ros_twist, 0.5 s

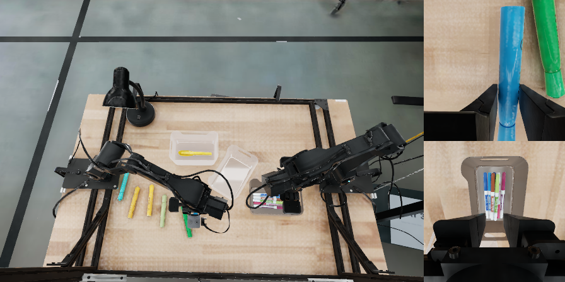R -92 -217 167, 0 0 -100, -100 4 0, 24. L -132 85 41, 1 1 -100, -1 100 1, 16. Camera -321 27 1023, 43 0 -90, 2 -100 1

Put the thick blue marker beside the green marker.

right_twist: {linear: {x: 0.000, y: 0.000, z: 0.000}, angular: {x: 0.00, y: 0.00, z: 0.00}}
right_gripper: {position: 0.024}
left_twist: {linear: {x: 0.000, y: -0.002, z: -0.039}, angular: {x: 0.01, y: 0.00, z: 0.00}}
left_gripper: {position: 0.029}
